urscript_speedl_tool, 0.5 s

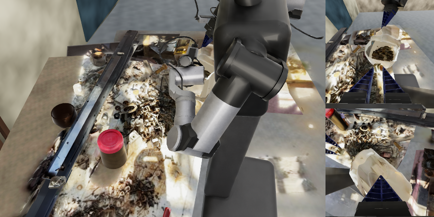R 200 783 1155, -53 81 -27, -22 18 96, 0. L 135 787 957, 19 56 81, 97 1 -24, 26. Camera 985, 0 73 68, 100 0 0

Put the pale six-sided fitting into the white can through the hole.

speedl(in_tool([0.000, 0.000, 0.000, 0.00, 0.00, 0.00]), a=5) # right
rq_move(255) # right
speedl(in_tool([0.041, 0.002, 0.182, 0.03, 0.19, -0.02]), a=5) # left
rq_move(207) # left
